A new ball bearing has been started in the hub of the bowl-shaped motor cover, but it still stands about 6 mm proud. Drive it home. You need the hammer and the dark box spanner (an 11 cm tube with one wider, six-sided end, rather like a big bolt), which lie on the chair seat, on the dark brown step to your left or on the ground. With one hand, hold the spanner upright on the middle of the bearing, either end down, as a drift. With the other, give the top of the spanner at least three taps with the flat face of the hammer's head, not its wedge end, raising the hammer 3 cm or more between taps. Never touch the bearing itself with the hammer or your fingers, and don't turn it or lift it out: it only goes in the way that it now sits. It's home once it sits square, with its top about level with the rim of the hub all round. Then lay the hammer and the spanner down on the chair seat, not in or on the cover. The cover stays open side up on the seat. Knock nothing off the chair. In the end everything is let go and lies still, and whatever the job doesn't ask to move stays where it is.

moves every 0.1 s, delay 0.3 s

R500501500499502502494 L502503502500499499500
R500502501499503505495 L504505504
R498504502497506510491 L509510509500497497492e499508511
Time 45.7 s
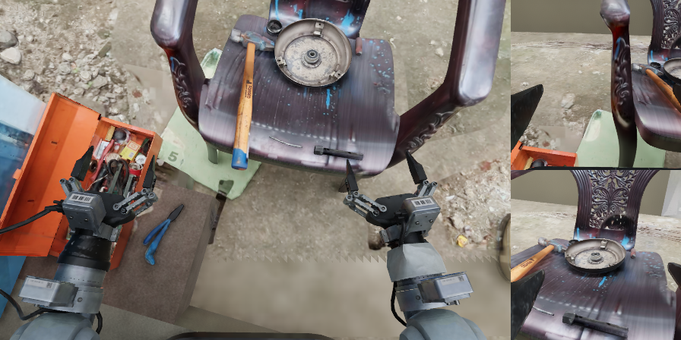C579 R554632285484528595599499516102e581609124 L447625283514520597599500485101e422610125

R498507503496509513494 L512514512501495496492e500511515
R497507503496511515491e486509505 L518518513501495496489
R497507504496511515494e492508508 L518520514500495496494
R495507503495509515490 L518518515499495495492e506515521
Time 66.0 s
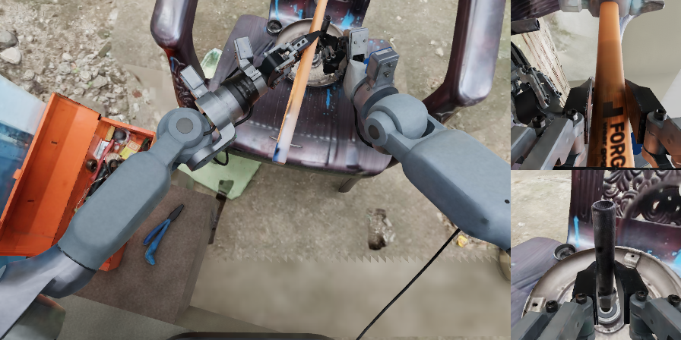C579 R541664361469547582595511529015e605593226 L526630337577501564506400495025e419615220

R499496481491513511490 L488514503502498516490
R501497481490513510490 L489513503501498515490
R500497482490512511490 L489513502501499515490
R500496482491512511490e498511490 L488513503502499516490
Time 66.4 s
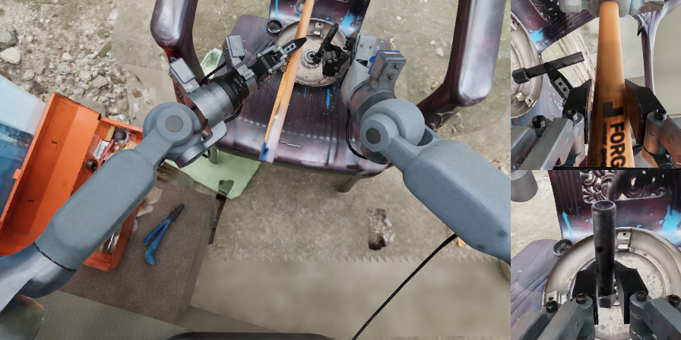C579 R543663354478555581596528507015e608595222 L521636339574518565529404494025e413612221

R502497482491513510490e497512490 L488513503502499516490
R499499481490513511490 L490513502501499516490e500497504
R497498482491513511490 L490512503501499516490e502498504
R499498482491513511490 L491511503501499515490
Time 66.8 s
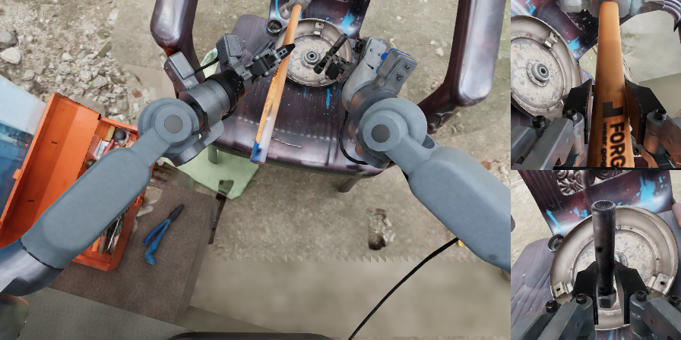C579 R545662346485564575590541484015e608597219 L516642339566533567550414493025e410609223

R499499481490513511490 L490511503502499515490
R500499482490513511490 L491512502501499516490
R499499482491513511490 L491513501501499516490
R499500481491513511490 L492510502501499516490
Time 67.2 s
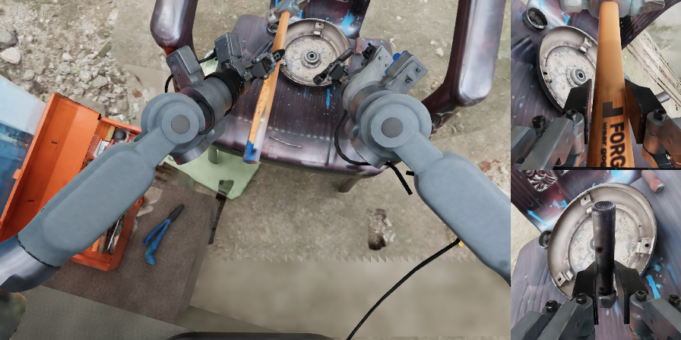C579 R545662339489573568578549460015e607600216 L512647341556547568569428494025e410607225

R499501480490513511490 L491511502501499516490
R499501480490513511490 L491511502501499516490
R499501481490513510490 L490512502501499516490
R499502480490512510490e494509494 L490512502501499517490
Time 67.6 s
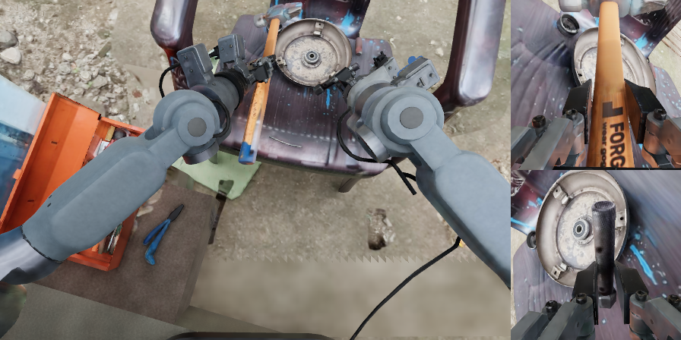C579 R546661331489580559560552439015e606602215 L508652341542558570584446495025e412605229

R499502479490512511490e495508494 L489512503501499517490e514501507
R500503478489513511490 L489511503501499517490e515502506
R500503478489513511490 L488512502501498516490
R499503478489513511490 L487512503501498516490
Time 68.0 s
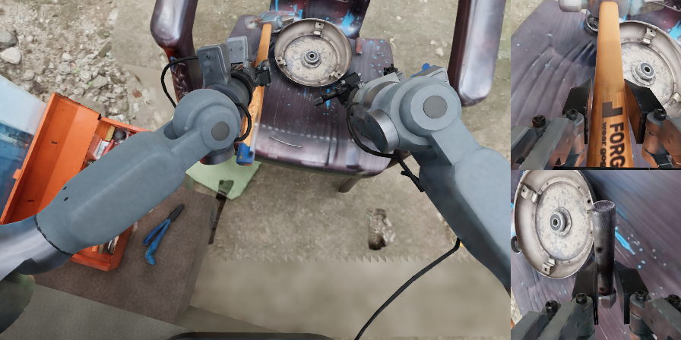C579 R546661323487587548539549422015e604604214 L505656341527566571594467495025e415604233

R500504476489513510490 L488511503501499517490
R499504475489513510490e510494494 L487510503501499518490
R498504473489512510490e513492494 L487510503501499517490
R503503472488511508490 L487510503501498517490
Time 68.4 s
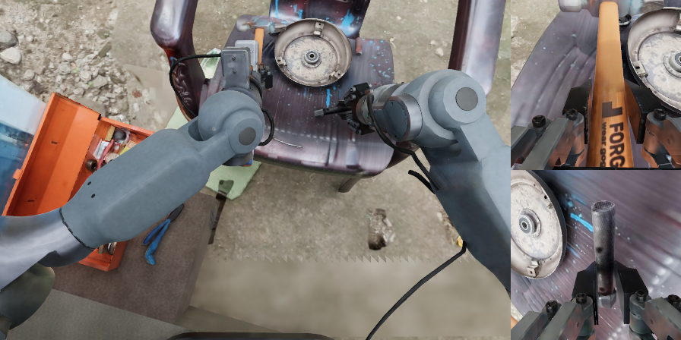C579 R547662314482591536516539409015e604606211 L502660341510569572599489496025e422604236

R500502470488511509490 L486510503502498517490
R501502482493507505490 L491506502501499511490
R501505484494506504490 L490509501500499508490e506492508
R500506482493506504490 L489510502501499508490e506491509
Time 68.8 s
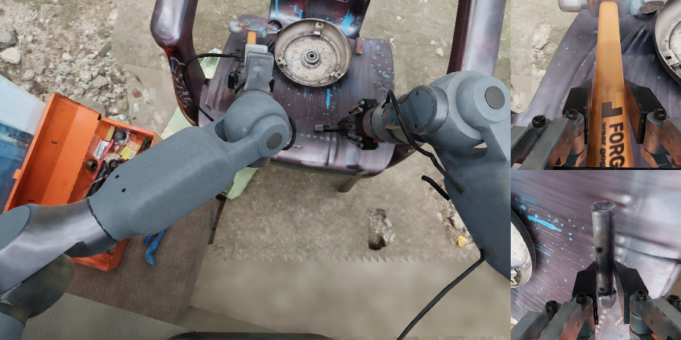C579 R546663303474593524495524403015e607605209 L499663342493569572599512497025e428602240

R501507481493506504490 L489509503501499509490
R500504490497503502490 L493506501501499505490
R500507494498501501490 L494506502501499503490
R500509495 L493508502
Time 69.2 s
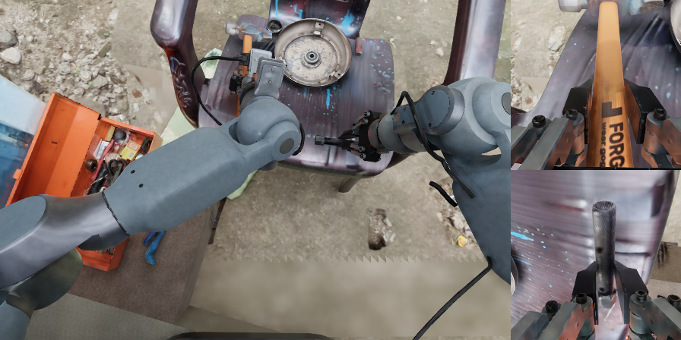C579 R546664296470594518485514402015e608605206 L498667342486567573597523497025e432601242

R500511495499501501490 L493510500
R499510496 L494509499e500497503
R499509496498501500490 L494508499e501496504
R499509497 L494506502
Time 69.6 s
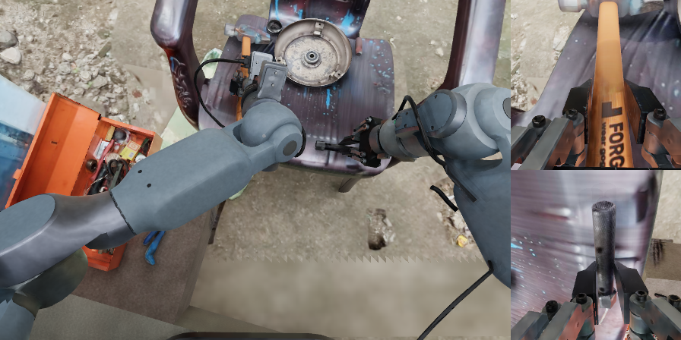C579 R547666294469594516483511402015e608606204 L497669342484567573597526498025e434600243

R499510498 L493505503
R499508499 L493504502
R499506498 L495502501
R499503498 L496501501
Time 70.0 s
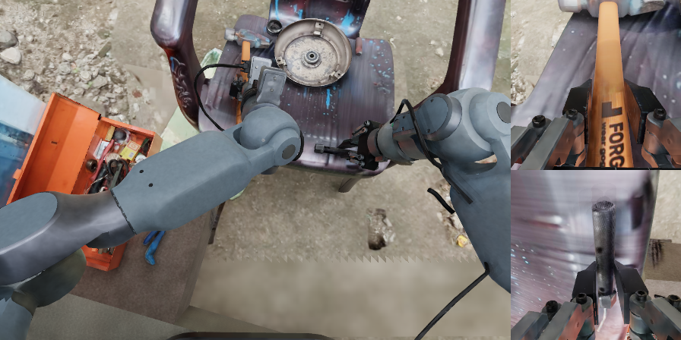C579 R547669293468594515482510402015e608607203 L497672341484567573597526498025e434600243

R499503498 L496501501
R499503498 L496501501
R499502498 L496501500
L498501500
L498501500
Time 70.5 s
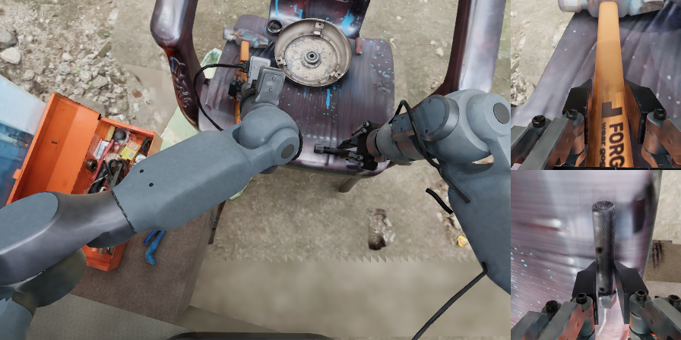C579 R547670293469594515482509402015e608607203 L496673342483566573596526498025e434600243

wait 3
R500501500500500500518 L499501499500500501520
R500501500500500500518 L500501499500500501520
R500500500500500500516 L500501499500500500517
R501499501501500500506 L501502499499500500505
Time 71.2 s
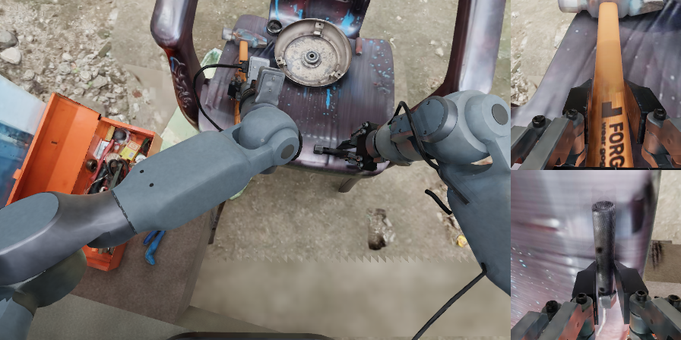C579 R546670292469594515482509402016e607607203 L496673342483566573596527498026e434600243

hold
hold
R501499502
hold
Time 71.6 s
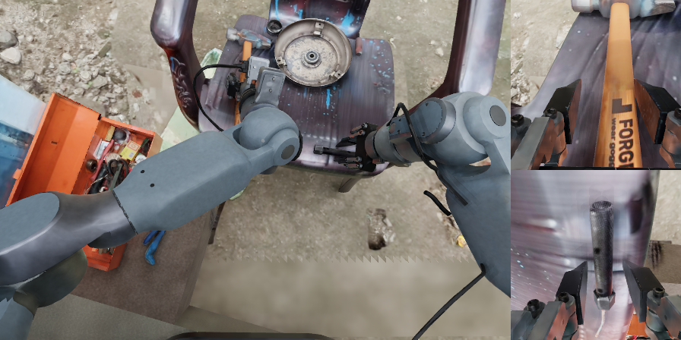C579 R546670292469594515482509402032e607607202 L496673342482566573596528499043e434600243

R501492501 L501494500
R500485501 L502487501
R501474502 L504475500
R502467502 L504469498
R503463502 L506465497
